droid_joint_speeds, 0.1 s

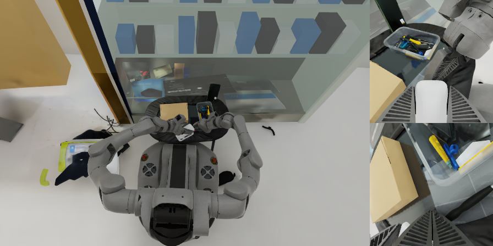R joints -39 -35 -44 -57 132 -56 -38, 620 -81 15, 26 58 -77, -30 -71 -64, 0. L joints 32 41 68 -102 -61 47 -2, 590 -53 64, 40 -57 -71, -82 -57 0, 63. Camera -157 -29 1326, 53 0 -85, 5 -100 2

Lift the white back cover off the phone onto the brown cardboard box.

[-0.03, 0.00, 0.02, -0.03, 0.05, 0.00, 0.01, 1.00, -0.06, -0.02, -0.01, 0.00, -0.03, 0.06, 0.00, 0.57]
